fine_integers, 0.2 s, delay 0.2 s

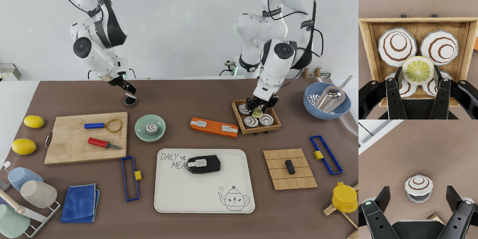R 291 -256 97, -32 25 -91, 63 78 -1, 85. L 406 346 48, 1 0 -100, 12 -99 0, 57. Camera 1044 -44 891, -58 3 -81, 3 100 1
29120,-25574,9738,-9182,-25834,-1857,8453,40576,34572,4767,-31318,-1941,-235,5739

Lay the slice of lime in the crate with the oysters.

29142,-25616,9738,-9201,-25829,-1861,8372,40465,34659,4723,-31300,-1958,-166,6873
